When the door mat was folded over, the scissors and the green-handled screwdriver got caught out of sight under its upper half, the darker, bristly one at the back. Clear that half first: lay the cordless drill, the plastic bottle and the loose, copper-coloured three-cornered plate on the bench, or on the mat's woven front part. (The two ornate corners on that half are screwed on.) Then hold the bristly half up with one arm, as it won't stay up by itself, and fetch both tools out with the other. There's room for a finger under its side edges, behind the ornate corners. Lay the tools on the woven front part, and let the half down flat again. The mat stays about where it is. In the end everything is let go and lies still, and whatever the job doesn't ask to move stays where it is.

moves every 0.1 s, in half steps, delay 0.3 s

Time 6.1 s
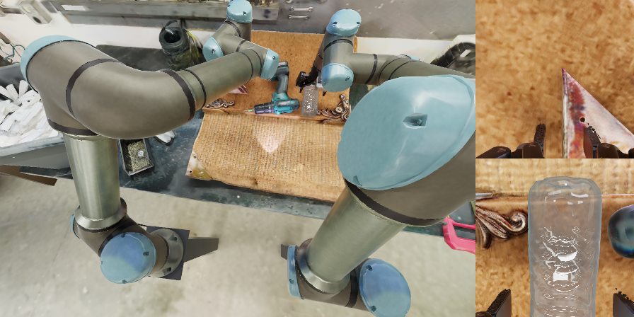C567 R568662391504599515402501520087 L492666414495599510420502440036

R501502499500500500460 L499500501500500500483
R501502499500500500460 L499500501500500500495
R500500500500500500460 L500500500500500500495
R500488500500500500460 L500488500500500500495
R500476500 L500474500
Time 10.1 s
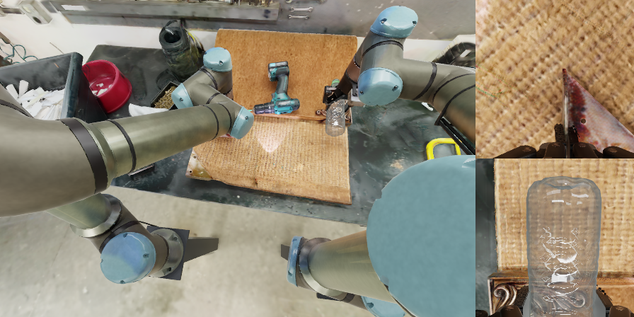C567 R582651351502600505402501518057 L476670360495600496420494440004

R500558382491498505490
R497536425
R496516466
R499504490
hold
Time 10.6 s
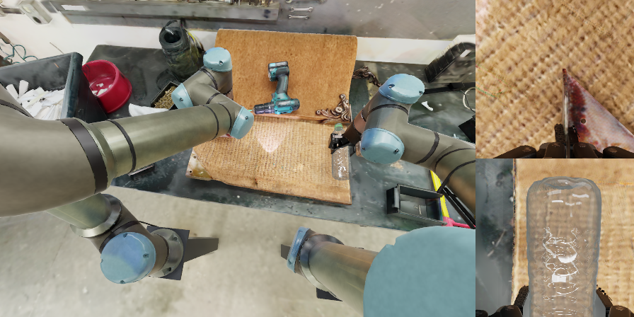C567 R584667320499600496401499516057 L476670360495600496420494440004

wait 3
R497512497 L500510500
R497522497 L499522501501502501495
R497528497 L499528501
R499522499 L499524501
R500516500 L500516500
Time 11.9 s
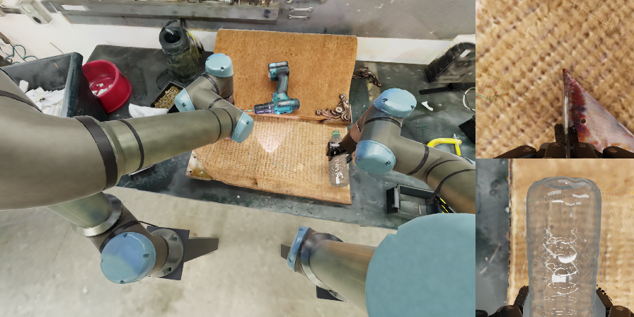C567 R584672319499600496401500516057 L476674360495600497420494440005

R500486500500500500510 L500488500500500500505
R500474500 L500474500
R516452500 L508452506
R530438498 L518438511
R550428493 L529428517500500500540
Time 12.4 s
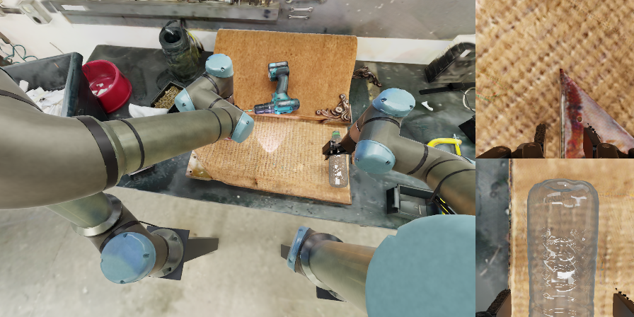C567 R584670319499600495401500516087 L476673359495600497420494440035

R560428492 L534428518500500500540
R564430491500500500477 L537428521500500500538
R564430491500500500477 L539430519500500500525
R564430491500500500479 L536430519500500500512
R564428491500500500495 L536430519
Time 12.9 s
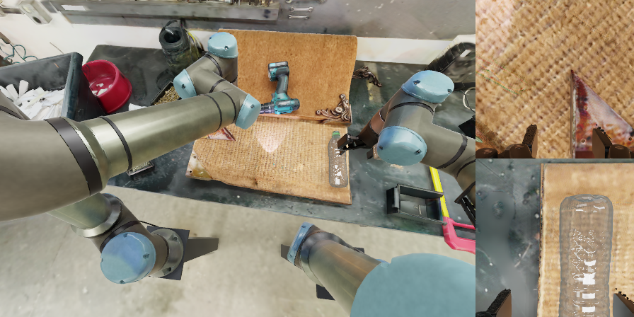C567 R593657317499600495401500516086 L481660362495600496420494440057

R540454494 L522454513
R517480498 L511480506
hold
hold
L511500506501504499500
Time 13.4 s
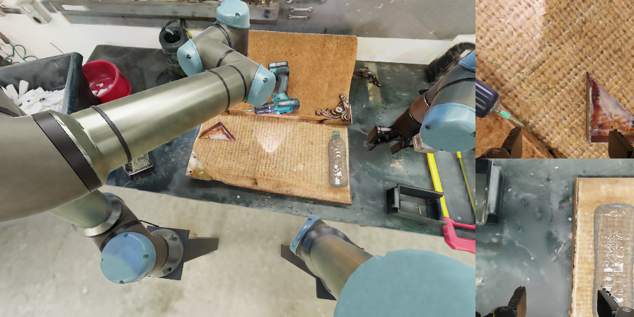C567 R605643316499600495401500516065 L488646366495600497420494440076

L538500528506518500500
L577496554513540499500
L614496578518558500500
L639496585521570500500
L653498586523572501500
L654500577524572503500
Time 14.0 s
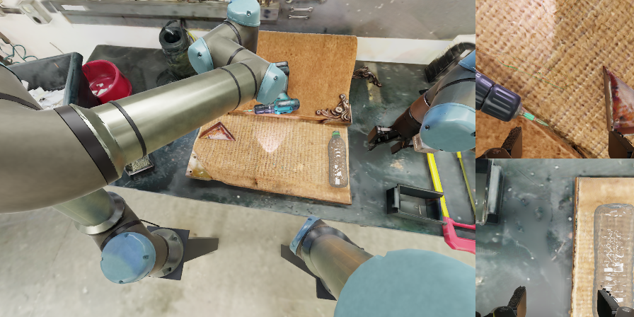C567 R605643316499600495401500516065 L500645374496600504409498458076

L642502567522564504500
L615502548518552505500
L575502530511534504500
L533500513504516502500
L507500505
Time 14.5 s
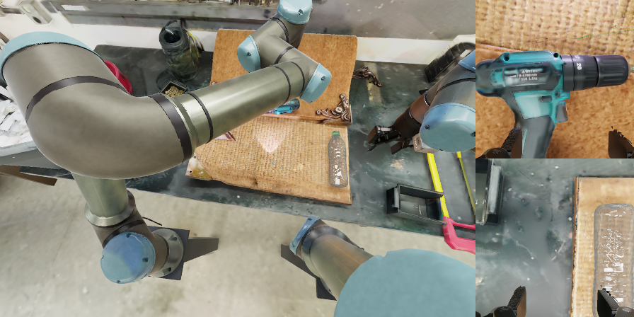C567 R605643316499600495401500516065 L530645390500598521400499505076

hold
hold
hold
L499506501
L500510503
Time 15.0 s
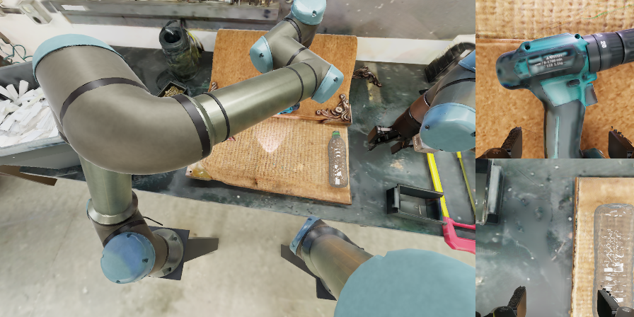C567 R605643316499600495401500516065 L537645392501597524401497516076

L500520506
L501528507
L499534508
L499532508
L498532507
L499532508500498500500
L499534508
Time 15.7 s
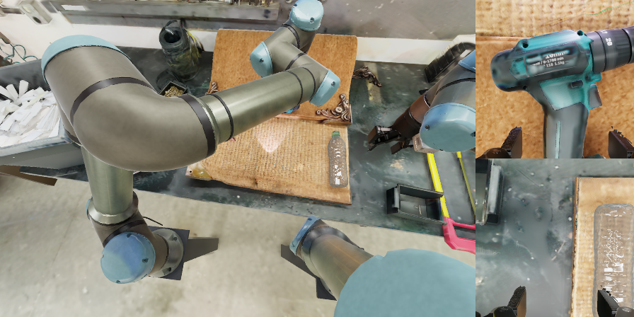C567 R605644316499600495401500516065 L537651394501597524401497516076

L499532508
L498532507
L499532508
L499528508
L500522506
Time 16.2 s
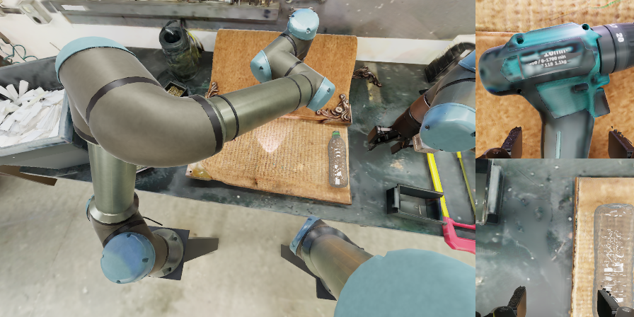C567 R605644316499600495401500516065 L537657395501597524401497515076

L498514504
L500512503
L499506501501500501460
L500504500501500501460
L500500500500500500460
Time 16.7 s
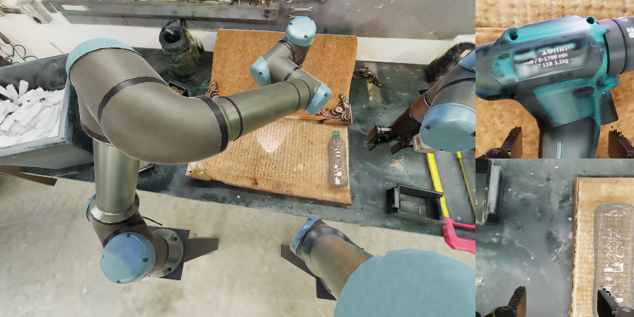C567 R605644316499600495401500516065 L537662397501597524401497515076

L501498501501500499460
L500498500500500500460
L501498501500500500460
L500486500500500500460
L501472501
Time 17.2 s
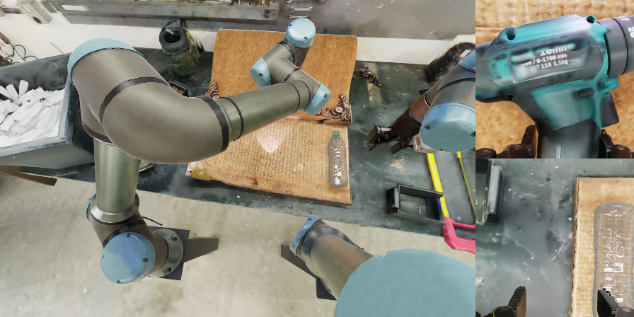C567 R605644316499600495401500516065 L537663397501597525401497515052

L495454494
L492440488
L484434476
L479436468
L484456476
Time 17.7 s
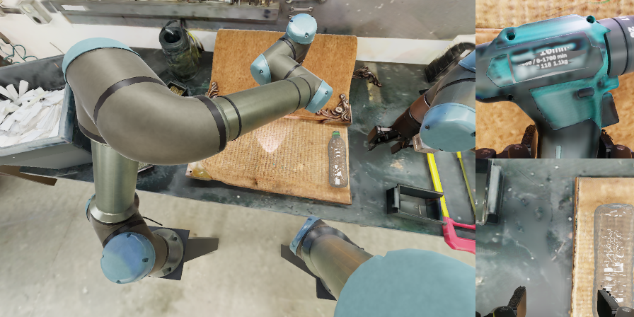C567 R605644316499600495401500516065 L536658396501597524401497515052

L494478490
L501494501
L501496501
L501496501
L501496501
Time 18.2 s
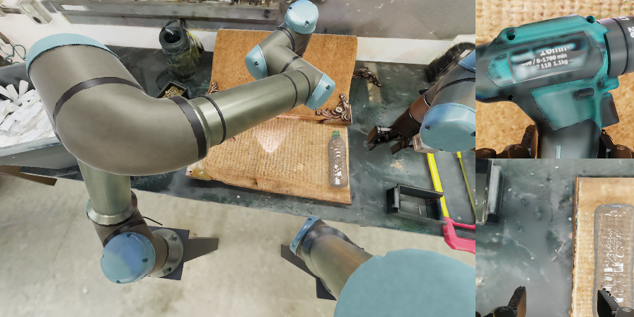C567 R605644316499600495401500516065 L533649391501597525401497515052

L501496501
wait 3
L496500493500502500490
L486504472497508500490
L470512441494516500490
L453520411491526502490
L437526387491532502490
L426532371489536502490
L415538359487538501490
L407542356487538501490
L404544358490538501490
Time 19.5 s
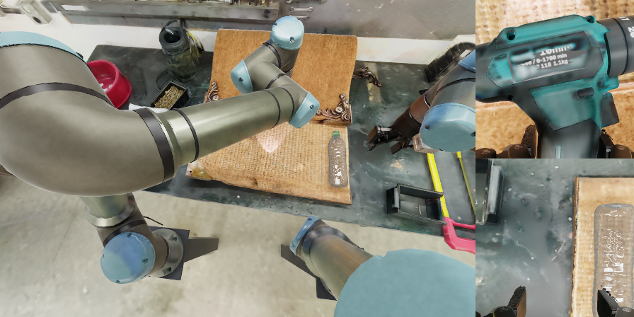C567 R605644316499600495401500516065 L522653372504598519406497534052

L406542370492534499490
L416540387493530498490
L433532412493524498490
L458522444496516498490
L483510475497506500490
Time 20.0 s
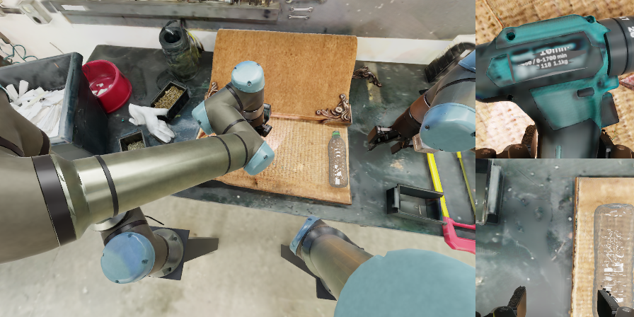C567 R605644316499600495401500516065 L503662343507599510418500557052

L495504494
hold
hold
hold
hold
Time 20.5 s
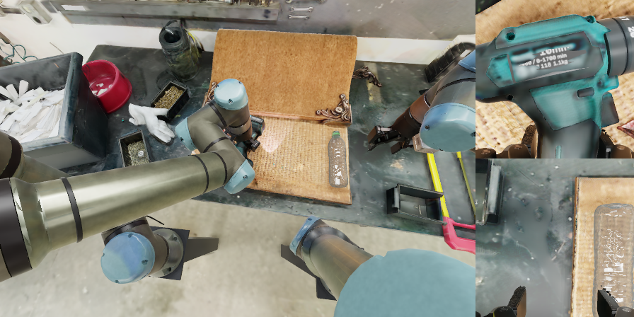C567 R605644316499600495401500516065 L496665334509599507423502564052

L499514499
L499524496
L499528496
L500522497
L499518499
L499514499
L496508498500502500523
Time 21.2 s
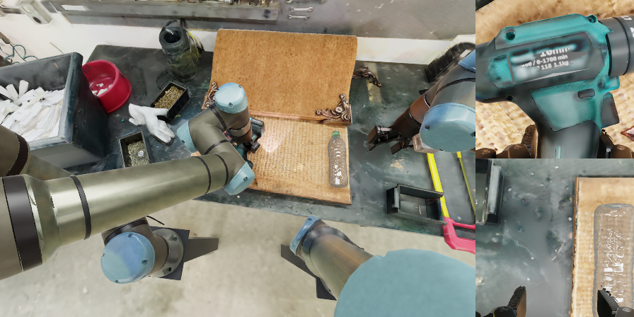C567 R605644316499600495401500516065 L496669334509599507423503564053

L496506498499502501523
L495506497499502501523
L497504497499500501516
L499490499
L499476499
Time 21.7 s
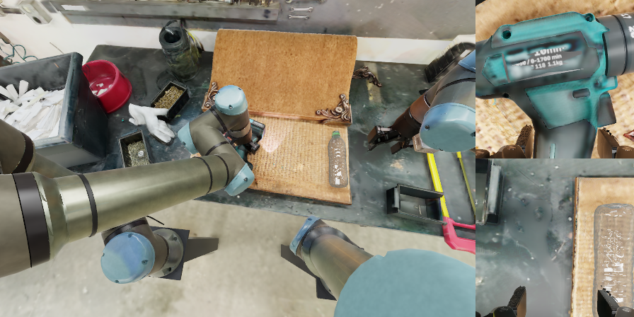C567 R605644316499600495401500516065 L496670334509599506424503565072

L498450513513498491500
L496436525524498482500
L492428542534496475512
L490430549533498476512
L487430554534498475511
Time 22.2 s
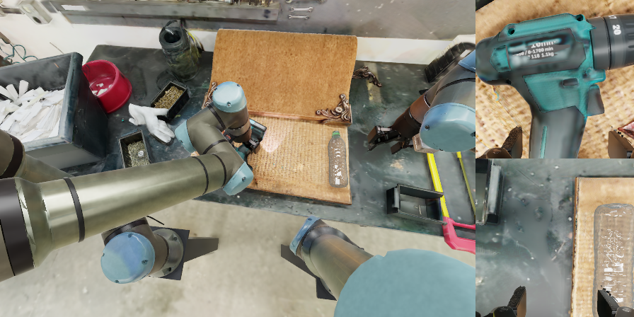C567 R605644316499600495401500516065 L496665335512599510423502564075

L485428553533498476500
L485428553533496476500
L487428552533496476500
L487428552533498476500
L487428552533498476500
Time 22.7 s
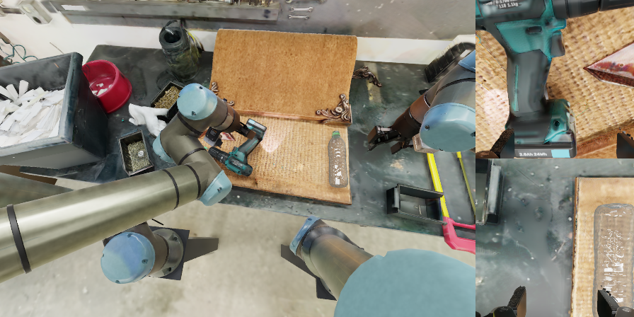C567 R605644316499600495401500516065 L494648346530588536422501563087

L491454535521500484500
L495482515509500492500
hold
L499504499
L499504499
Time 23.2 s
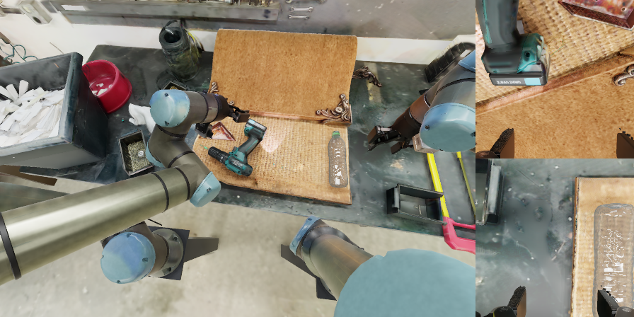C567 R605644316499600495401500516065 L491634357543572555421500562087

hold
hold
hold
R500500506501498504500
R494502524501494513500
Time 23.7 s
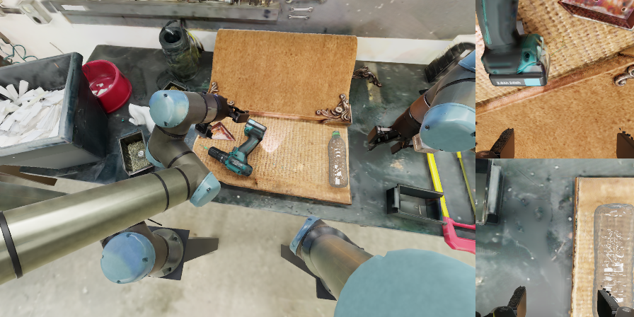C567 R605644316499600495401500516065 L491634357543572555421500562087

R488504550501486526500
R483506577503480540500
R478508599507476550500
R479508621511476560500
R483510638516476566500
R492510654524482572500
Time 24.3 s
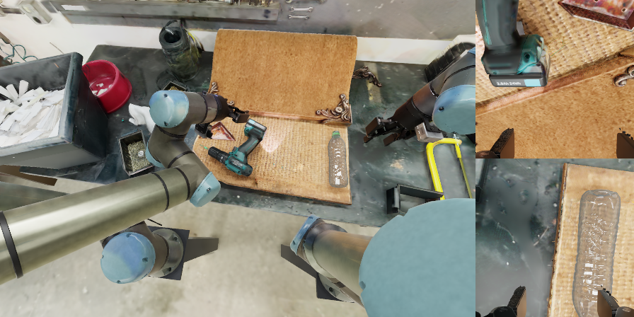C567 R602644326481598496402482507065 L491634357543572555421500562087

R504514665530488573500
R518518671534496571500
R534524671537502566500
R548532666537510560500
R561540657536518553500
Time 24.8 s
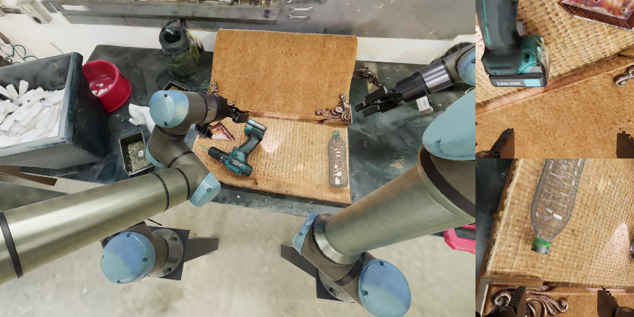C567 R600647359433574504426434486065 L491634357543572555421500562087

R569548642534522545500
R571552622529524536500
R563552599524522527500
R552544571517520519500
R534528542512514511500
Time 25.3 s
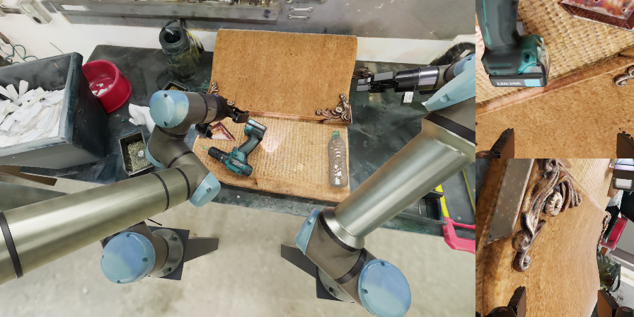C567 R612655395411535529457415469065 L491634357543572555421500562087

R516512518504506504500
R505504506
hold
hold
hold
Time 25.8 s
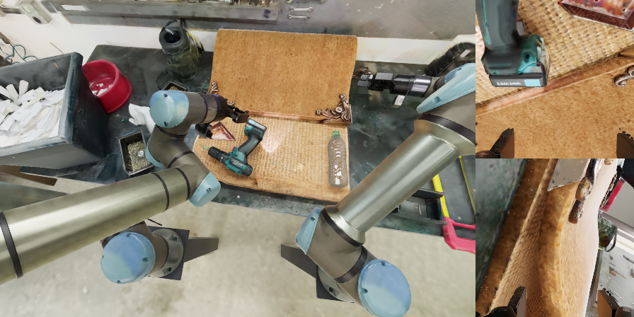C567 R620662407412521542463414465065 L491634357543572555421500562087

hold
R490502504
R478504509
R469506514
R477502513
R477502513
R475502511
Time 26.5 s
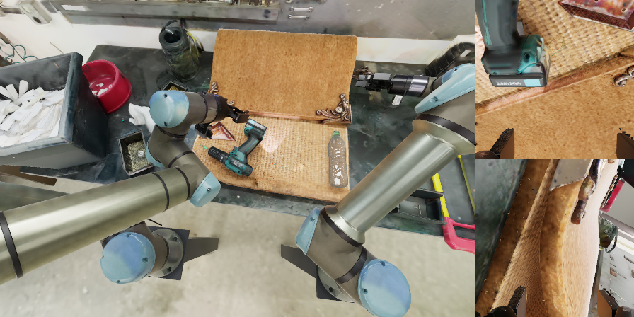C567 R618663408411521541464414465065 L491634357543572555421500562087

R469504514
R474504513
R474504513
R474502513
R475502511
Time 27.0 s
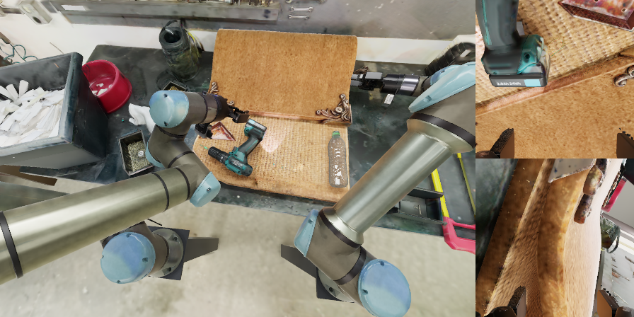C567 R612665411411521541464414465065 L491634357543572555421500562087

R481500509
R487500506
R491498505
R496498501501500499460
R500496500501500499460
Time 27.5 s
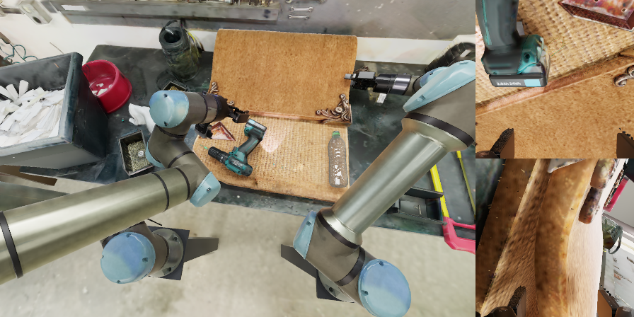C567 R607666414411521541464414465065 L491634357543572555421500562087

R500496500501500499460
R500496500500500500460
R500496500500500500465
R500496500500500500465
R499476496488502505465
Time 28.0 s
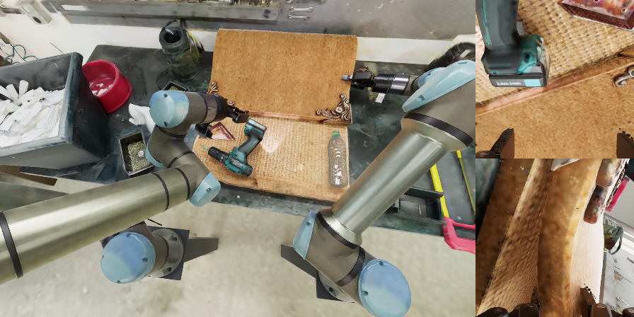C567 R606666414411521542463414465035 L491634357543572555421500562087

R499456493475506511490
R499440490464508516490
R498440491464510516490
R498440494462510518490
R499436499462510518490
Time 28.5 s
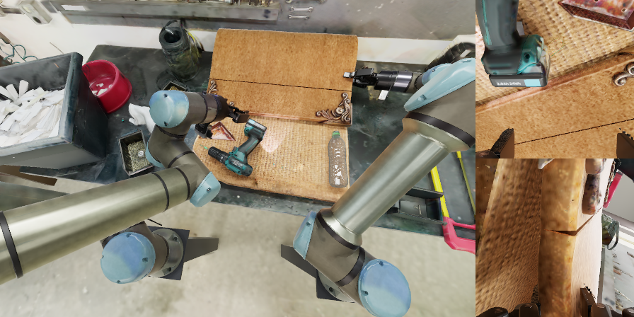C567 R606660413411521541467408477034 L491634357543572555421500562087

R500436503461510519465
R501436507461510519464
R499436511461510519464
R499436514462508520490
R500436516463508519490
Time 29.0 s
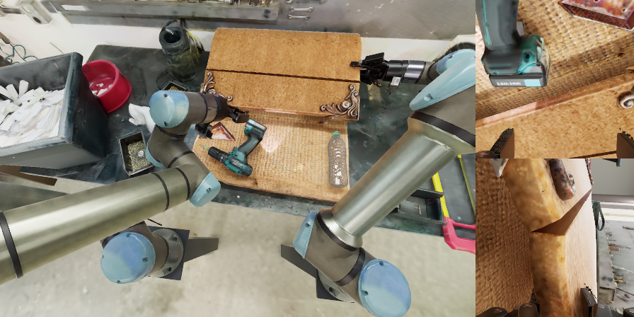C567 R606648412412521542479402505036 L491634357543572555421500562087

R499438517462508518490
R499442520462510518490
R500438521462510518490
R500440527462510518490
R502442530462508518490
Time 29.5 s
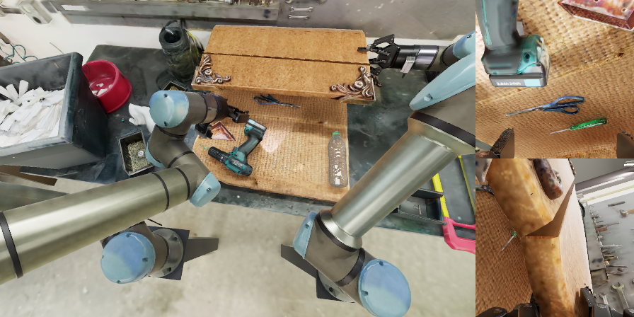C567 R607635415411521541495407536036 L491634357543572555421500562087

R503446537462510518490
R505452539462510520490
R505454541461510519490
R505454541463508519490
R506458543464508516490
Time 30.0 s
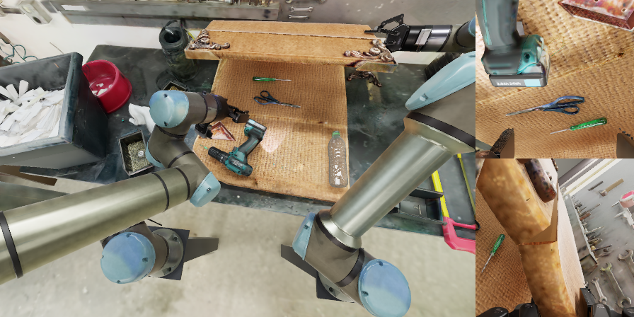C567 R608623422412521542510422562034 L491634357543572555421500562087

R506460546465508518490
R506460549464510516490
R507460550465510518490
R504476534478508511490
R502490517493502507490
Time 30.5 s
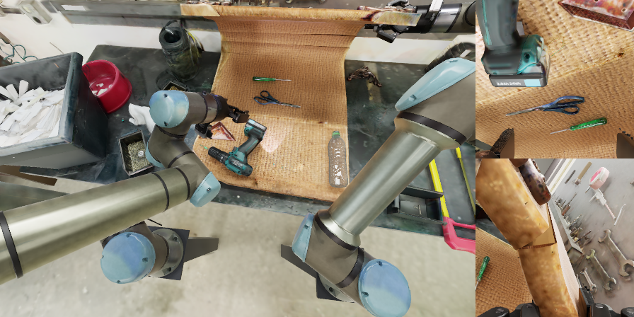C567 R609613431411521541524446581032 L491634357543572555421500562087

hold
hold
hold
hold
L505500503500502503500
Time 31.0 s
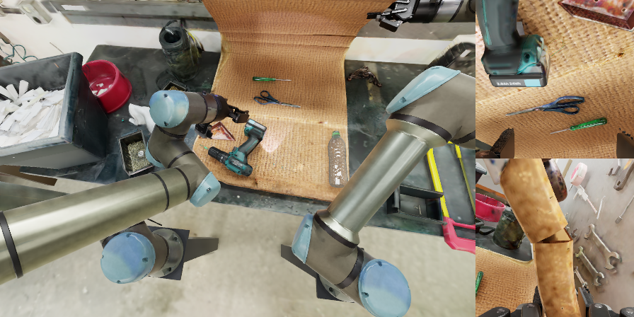C567 R610610436411521541530458586032 L491634357543572555421500562087

L516504512499506508500
L534510529500514518500
L553518544498522528500
L566526556498530534500
L577534566495536539500
L579544571495544542500
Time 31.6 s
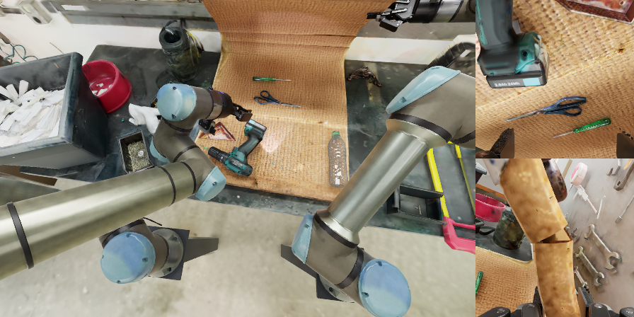C567 R610610436411521541530458586031 L496636361539576551427492567087

L583552576492548545500
L580562576489552545500
L579568574487554543500
L572572570485558540500
L564576563482558537500
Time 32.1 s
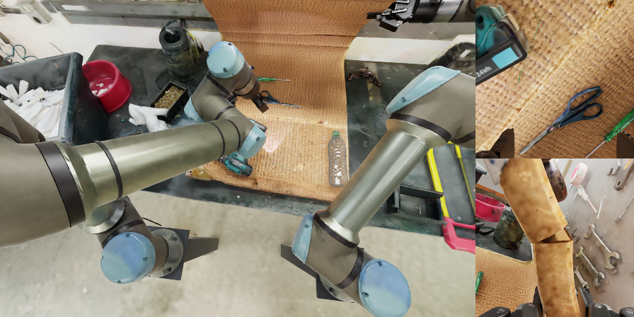C567 R610610436411521541530458586031 L512645375528588537455478586087

L553576557480556534500
L544576549480552529500
L536570540480548523500
L527562530482542519500
L520552522484534515500
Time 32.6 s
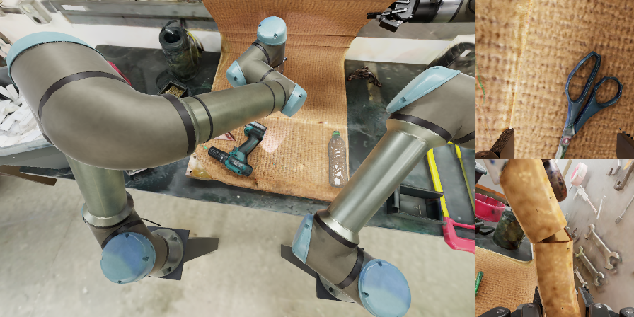C567 R610610436411521541530458586031 L527662390511598516503484599087

L512540516487526512500
L506524510493516507500
L503510503497508503500
hold
hold
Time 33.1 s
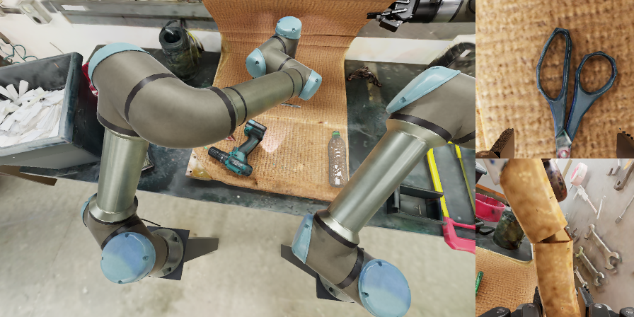C567 R610610436411521541530458586031 L532675396500600500534500594087

hold
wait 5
L499502501500500500460
L499504501500500500460
L497504503500500500462
L497504503500500500480
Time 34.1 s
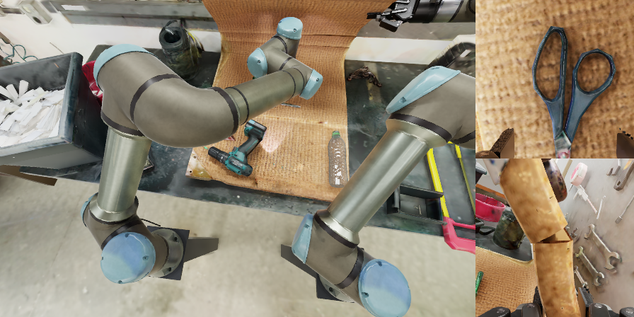C567 R610610436411521541530458586031 L533675396500600500534500594085

L497506503
L499506501
L497506500
L497504500
L497506500
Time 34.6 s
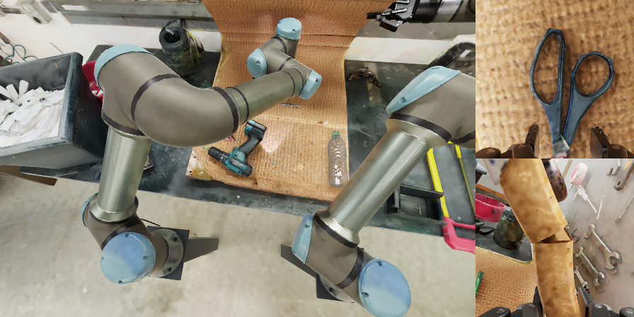C567 R610610436411521541530458586031 L532676397500600500534500594047

L497506500
L499506499
L499506499
L499508499
L499508499
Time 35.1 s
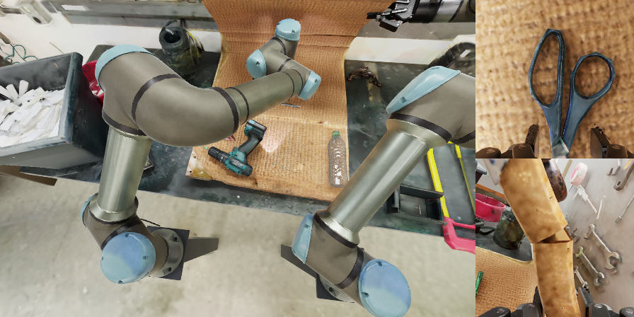C567 R610610436411521541530458586031 L532677397500600500534500594047

L499508499
L499508499
L499506499
L499506499
L499506499
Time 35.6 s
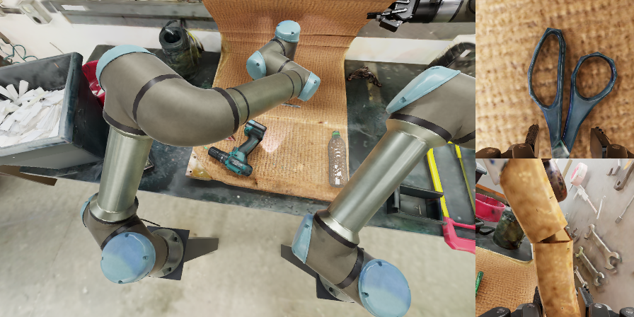C567 R610610436411521541530458586031 L532678397500600500534500594047

L499508499
L499508499
L499508499
L499508499
L499508499
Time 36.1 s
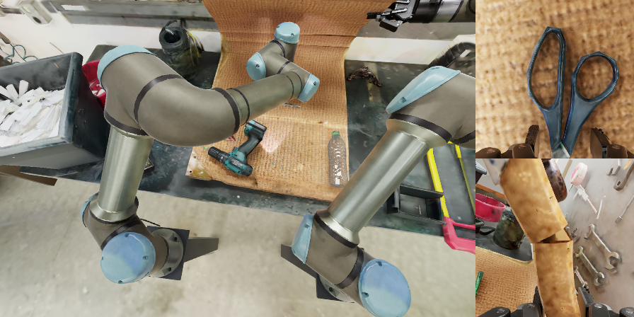C567 R610610436411521541530458586031 L532679397500600500534500594047

L499508499
L499508499
L500500500
hold
L499498499
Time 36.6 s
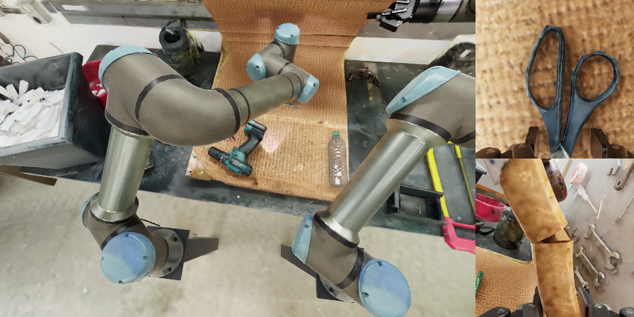C567 R610610436411521541530458586031 L532680397500600501534499594047

hold
L499496499
L500492500
L500492500500500500460
L500492500501500499460
L499496499501500499460
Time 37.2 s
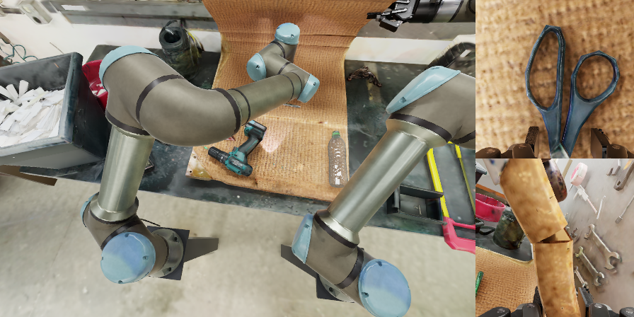C567 R610610436411521541530458586031 L532680397500600500534500594047

L499496499500500500470
L500496500500500500470
L500496500500500500470
L500488500
L500472500
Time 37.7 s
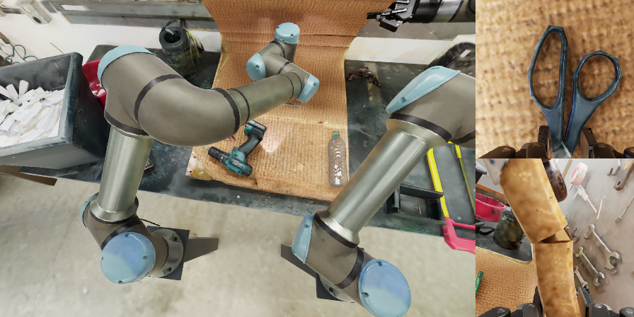C567 R610610436411521541530458586031 L532679397500600500534500594030

L504448480
L509432462
L509450465
L505480485
hold
